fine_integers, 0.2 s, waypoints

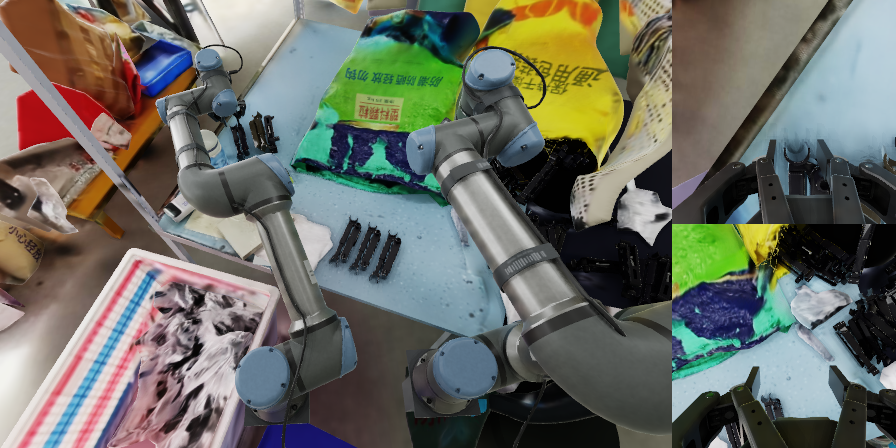R 478 -279 311, 21 -15 -97, -66 -75 -3, 71. L 924 414 40, 20 5 -98, 24 -97 0, 42. Camera -120 48 1013, 51 -1 -86, -4 -100 -2
47775,-27917,31077,28478,-10839,3911,7052,92412,41403,3967,-30748,-3817,-3187,4247

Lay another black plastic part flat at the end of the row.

47734,-27907,31120,28467,-10857,3910,6978,92204,41212,5767,-30793,-3854,-3210,4272
